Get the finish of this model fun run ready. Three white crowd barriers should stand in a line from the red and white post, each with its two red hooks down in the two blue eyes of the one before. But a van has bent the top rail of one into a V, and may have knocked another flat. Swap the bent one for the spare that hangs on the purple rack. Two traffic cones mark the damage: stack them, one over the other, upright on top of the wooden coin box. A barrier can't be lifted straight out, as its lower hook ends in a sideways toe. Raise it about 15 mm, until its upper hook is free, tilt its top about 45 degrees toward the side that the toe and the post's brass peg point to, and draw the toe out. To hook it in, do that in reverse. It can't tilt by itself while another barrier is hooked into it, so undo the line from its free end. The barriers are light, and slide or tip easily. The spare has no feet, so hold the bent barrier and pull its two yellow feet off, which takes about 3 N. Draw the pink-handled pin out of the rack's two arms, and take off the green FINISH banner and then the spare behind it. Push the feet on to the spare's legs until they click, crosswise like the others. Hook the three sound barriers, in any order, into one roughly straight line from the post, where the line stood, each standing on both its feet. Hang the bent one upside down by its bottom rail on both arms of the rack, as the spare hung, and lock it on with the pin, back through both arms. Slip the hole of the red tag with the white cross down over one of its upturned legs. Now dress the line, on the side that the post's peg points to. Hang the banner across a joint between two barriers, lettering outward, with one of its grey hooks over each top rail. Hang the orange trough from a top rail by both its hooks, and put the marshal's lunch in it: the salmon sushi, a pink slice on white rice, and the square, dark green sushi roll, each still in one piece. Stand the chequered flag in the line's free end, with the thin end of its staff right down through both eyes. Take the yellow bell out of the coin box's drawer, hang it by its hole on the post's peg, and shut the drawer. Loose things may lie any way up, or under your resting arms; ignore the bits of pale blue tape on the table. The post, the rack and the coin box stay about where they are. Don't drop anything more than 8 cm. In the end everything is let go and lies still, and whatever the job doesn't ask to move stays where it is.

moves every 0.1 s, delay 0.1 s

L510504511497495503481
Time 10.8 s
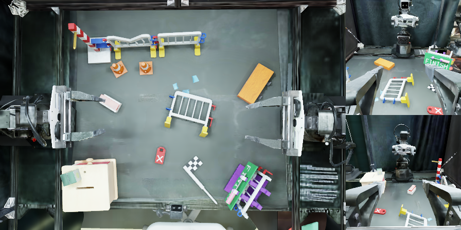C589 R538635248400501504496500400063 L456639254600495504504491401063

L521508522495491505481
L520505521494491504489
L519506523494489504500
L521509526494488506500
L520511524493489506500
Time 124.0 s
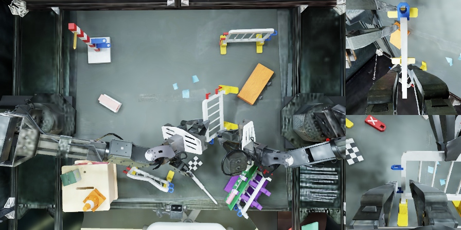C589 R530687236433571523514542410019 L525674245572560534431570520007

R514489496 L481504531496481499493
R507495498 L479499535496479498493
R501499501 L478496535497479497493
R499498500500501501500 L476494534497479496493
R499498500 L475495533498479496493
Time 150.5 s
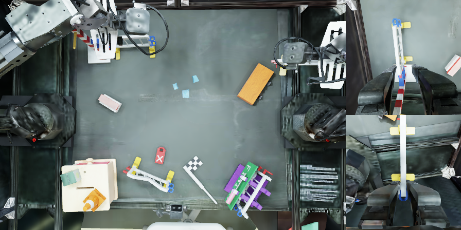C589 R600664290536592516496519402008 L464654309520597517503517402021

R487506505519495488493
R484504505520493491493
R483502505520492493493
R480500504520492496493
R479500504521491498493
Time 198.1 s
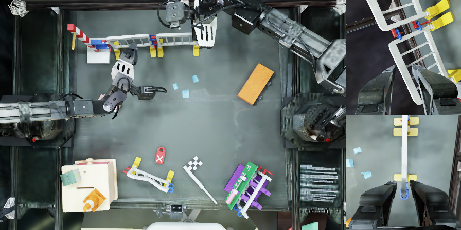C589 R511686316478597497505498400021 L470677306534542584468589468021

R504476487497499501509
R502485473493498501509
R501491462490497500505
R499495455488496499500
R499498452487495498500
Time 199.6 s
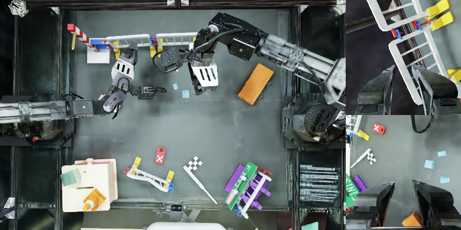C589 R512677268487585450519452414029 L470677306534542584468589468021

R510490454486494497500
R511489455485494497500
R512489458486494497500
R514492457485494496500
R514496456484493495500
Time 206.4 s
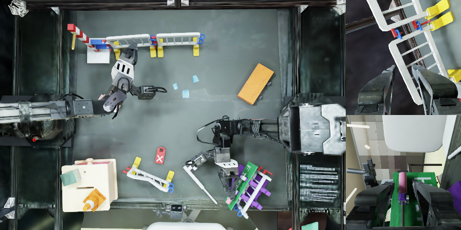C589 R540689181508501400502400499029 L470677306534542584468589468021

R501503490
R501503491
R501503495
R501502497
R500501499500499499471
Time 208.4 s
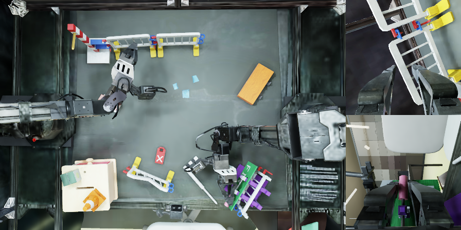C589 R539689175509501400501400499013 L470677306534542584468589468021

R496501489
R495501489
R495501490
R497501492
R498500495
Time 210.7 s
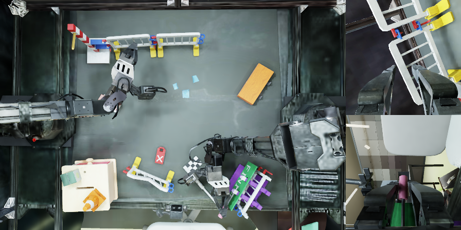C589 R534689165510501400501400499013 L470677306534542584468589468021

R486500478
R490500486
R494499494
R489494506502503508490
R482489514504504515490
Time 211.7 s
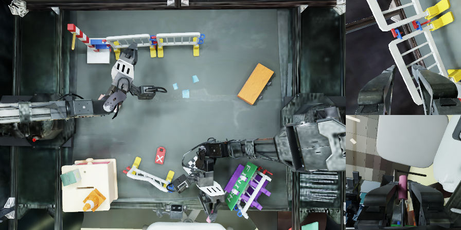C589 R523686165504512401528405489013 L470677306534542584468589468021

R478484524508505523490
R481488526509505521490
R484492528510505520490
R486496531510505520490
R488500533510505520490
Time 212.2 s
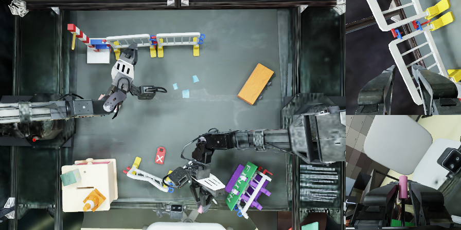C589 R515683175493525403555420476013 L470677306534542584468589468021

R493506536511504519490
R497510538511504519490
R502515539511503518490
R505518540511503517490
R505514529508503511490
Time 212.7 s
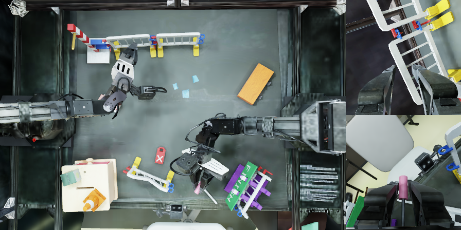C589 R513687189481536409575445463013 L470677306534542584468589468021

R508515528508502510490
R513518529509501511490
R513517529508501510490
R515518530508501510490
R519519530509499511490
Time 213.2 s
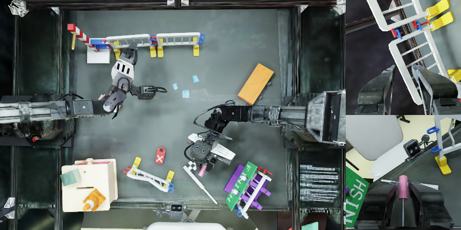C589 R517694201474543414584465458013 L470677306534542584468589468021

R518518527509500509490
R519517526509500509490
R522517524509499509490
R521515522508499508490
R515510516505500505490
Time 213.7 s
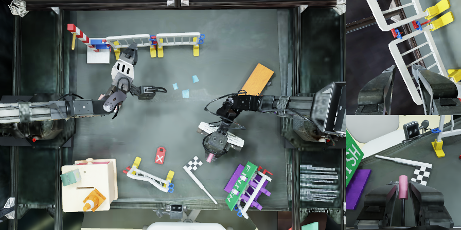C589 R525702211470550419590486458013 L470677306534542584468589468021

R514508513504500504490
R514508511504499504490
R514508511504500503490
R512507510503500502490
R511506508502500502490
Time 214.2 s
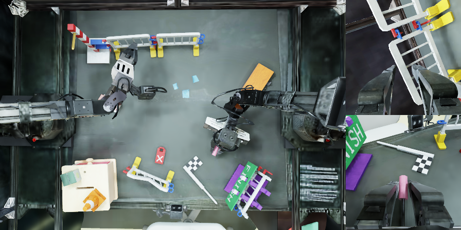C589 R530705215468553421592497460013 L470677306534542584468589468021

R510506508502501501490
R511506507502501501490
R509505506
R507503505
R505502504
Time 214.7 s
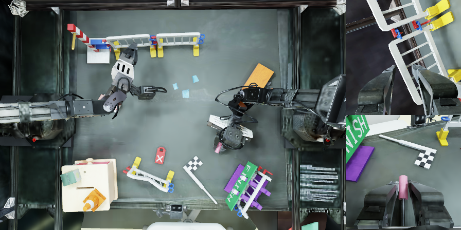C589 R532707217467554422592501462013 L470677306534542584468589468021

R503501503501501499490
R501500503501501500490
R500500502
hold
hold
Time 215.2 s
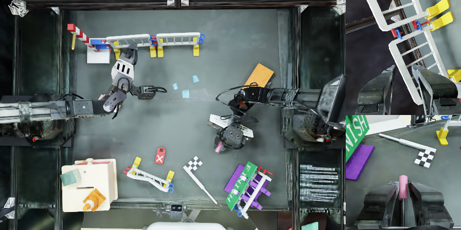C589 R532707217467554423592502461013 L470677306534542584468589468021

R501501501
R501501501
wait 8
R500505501
R499509501
R500512502
R500511501
R499510501
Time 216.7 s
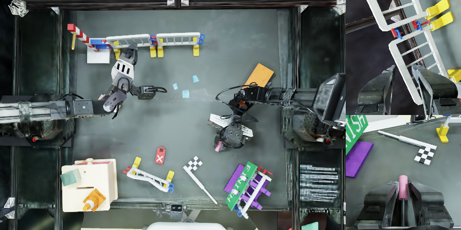C589 R532709218466554423592503461013 L470677306534542584468589468021

R499510501
R499509500
R499506501499501499516
R499504500500500499516
R499503501500500499512
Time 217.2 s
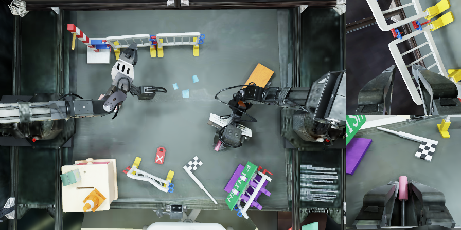C589 R532712218466554423592502460021 L470677306534542584468589468021

R500503500
R500503500
R500503500
R499503500
R500501499
R500500498
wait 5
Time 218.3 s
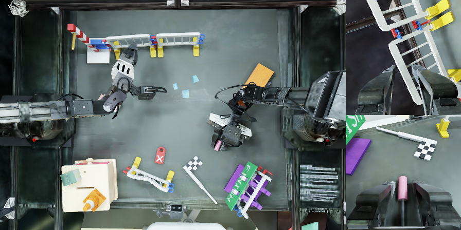C589 R532712218466554423592501460027 L470677306534542584468589468021

R504491511501499501500 L500487493497498494500
R508483523 L499475485494496488500
R506471513498494498495 L496468479491495484500
R504464496495488493495 L494468476489495483500
R504463479495483491500 L491471475488495483500
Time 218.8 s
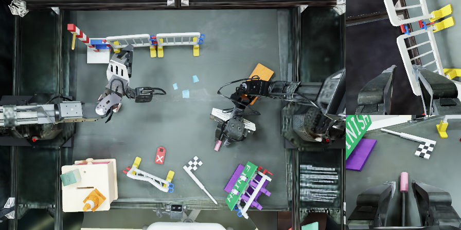C589 R535706222471555421593497464025 L467670301535544583482590460021

R505465472496481489500 L489473474487495483500
R506467471499482489500 L489476473486496484500
R507468473502483488500 L488479473485496485500
R508468477504484488500 L488481472484497485500
R510469479506484488500 L488483472483498486500
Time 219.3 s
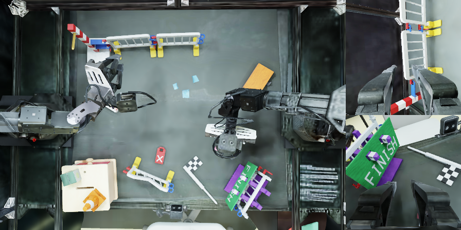C589 R540693210504555417596476488023 L461659291540551576506581442021

R511470483508485489500 L488485471482499487500
R511470484510486489500 L488485470482499487500
R512470487512488490500 L488486469482501488500
R512470489514489491500 L488487469482502489500
R510472491516491493500 L487488469482503489500
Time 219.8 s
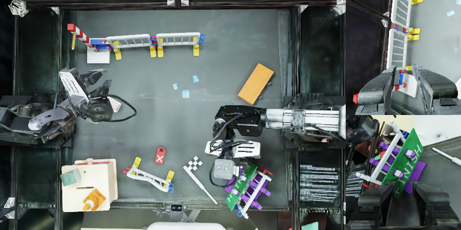C589 R547683203532564430590456501023 L453653280550561562522560423021

R510474492517493493500 L487488468481503490500
R509478493518494495500 L486493469482504493500
R507480494518495496500 L486498472484504495500
R506487494519496496500 L492499482490503497500
R504493493520496496500 L498502491496502500500
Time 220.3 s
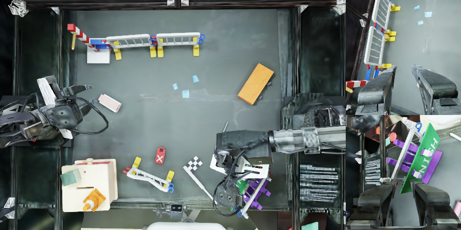C589 R553676201547575454583445494023 L446649268560567543525534410021

R503497493520497498500 L501503497
R502501492520497499500 L502503499
R500503492520498501500 L503502499
R498505492520499502500 L503502499
R497506491520500504500 L503502499
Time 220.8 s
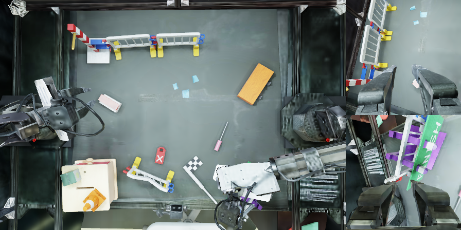C589 R556677200551584482581446476023 L445649267561568540525532409021

R495506490519500505500 L503502500
R495505489519500507500 L503502499
R494503488518500509500 L503502499
R493502486517500511500 L503502499
R492502485517501512500 L503502500
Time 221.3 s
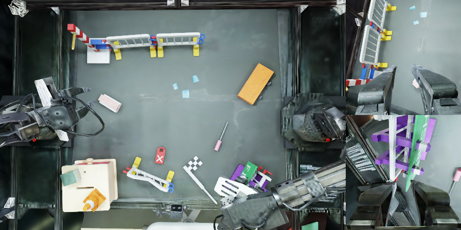C589 R555681198544590510584464460023 L445649267561568540525532409021

R491501484515501513500 L503502500
R492499485512501513500 L503502499
R493498487509501511500 L503502499
R494498489506501509500 L503502500
R494498490505501508500 L503502500
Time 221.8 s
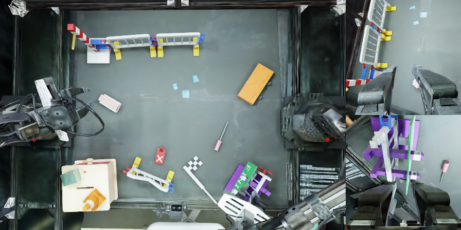C589 R552682194529591528587488451023 L445649267561568540525532408021

R494497489505500508500 L503502499
R494497488504500509500 L503502499
R495497490502500506500 L503502500
R496497493500500504500 L503502499
R497497496 L503502499
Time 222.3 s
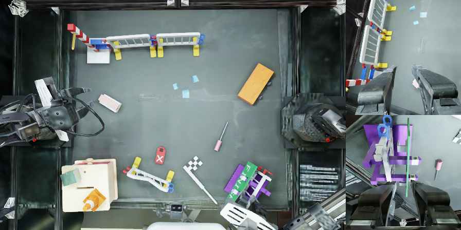C589 R551681191521591535587500450023 L445649267561568540525532408021

R497497497 L503502499
R497496499 L503502500
R498496499 L503502500
R498496498 L502501500
R498496498 L502501500
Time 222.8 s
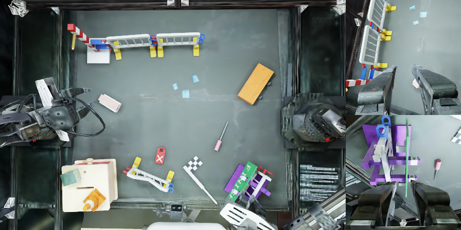C589 R551681192520591535586501450023 L445650267561568540524532408021

R498496498 L502502500
R498496498 L502501500
R498496498 L502501500
R498496498 L502501500
R498497499 L502501500
R498497499 L502501500
R498497498 L502501500
R498497499 L502501500
R498497499 L502501500
R498497498 L502501500
R498497499 L502501500
R498497499 L502501500
R498496499 L502501500
R498497499 L502501500
R498497498 L502501500
R498496499 L502501500
R498497499 L502501500
R498497499 L502501500
R498497499 L502501500
R498497499 L502501500
R498497499
R498496499
R500506503
R502515507499501500500
R504521510
R505522511
R504520509
R504518508501501499500
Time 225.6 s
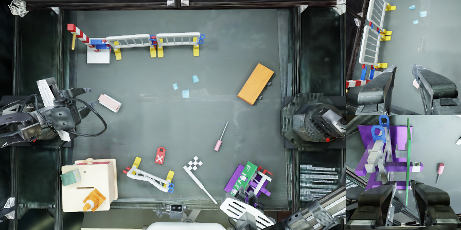C589 R552688193520592535587500450023 L445650267561569540524533409021

R502511506
R501506505
R500501502500500500477
R499499501499500500477
R492498505500501500490
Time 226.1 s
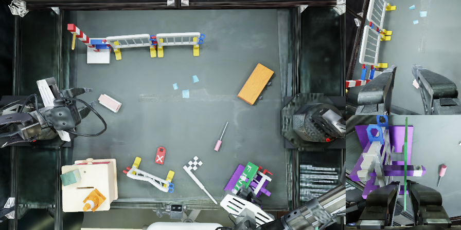C589 R552691194519592535587501450006 L445650267561569540524533409021

R485497508
R477497513
R474499515
R471496517
R471493516499502500498
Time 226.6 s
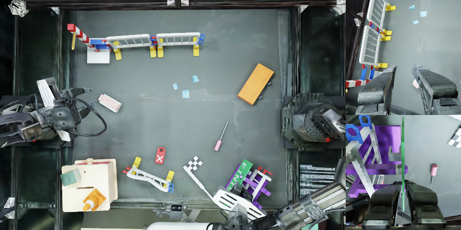C589 R546690198519592535587501450003 L445650267561569540524533409021

R475492515
R478494512500507502498
R482495508500510503498
R484496506499511503498
R487497505499510502498
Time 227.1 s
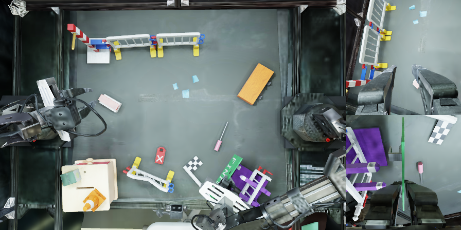C589 R537687203520592533582502443003 L445650267561569540524533409021

R488498505500510502498
R489498504500510502498
R490498503499510503498
R490499504499510503498
R491499504499509502498
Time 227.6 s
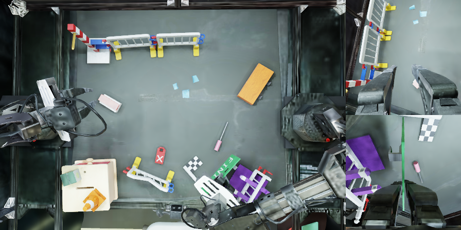C589 R533686205521593530573505432003 L445650267561569540524533409021

R492499503499506501498
R495499502500503501498
R496500501
R497499500
R498500500
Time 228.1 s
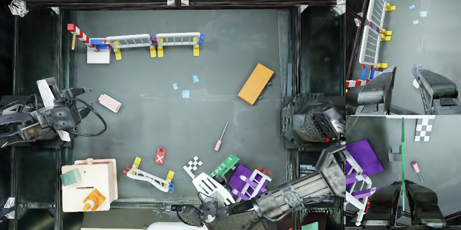C589 R531686205522593528569506428003 L445650267561569540524533409021

R497499500
R497500501
R497499500
R498500500
R497500500
R497499500
R497499500
R497500500
R497500501
R497500500
R497500500
R498500501
R497499500
R498499501
R498500501
R497499500
R497499500
R498500501
R497499500
R498500501
R492498503499508502498
R485496506499516504498
R481496509499521505498
R479495510499523505498
R479496510500523505498
R480496510499522504498
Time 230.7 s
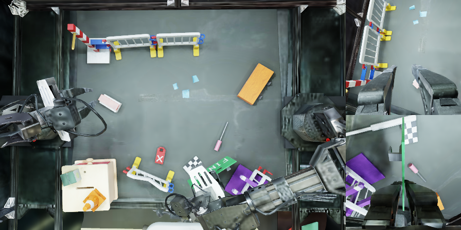C589 R526685208522595523548509413003 L446650267561569540524532409021

R480495512499522504498
R479495512499522505498
R479494513499522505498
R480494513499522505498
R480494514499522504498
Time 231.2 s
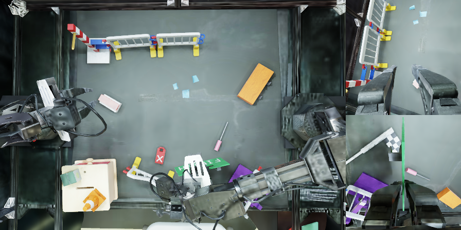C589 R519683213523596514516511402003 L446650267561569540524532409021

R479494515499522504498
R479494515499523504498
R480494516499523504498
R480494517499523504498
R480494518499522504498
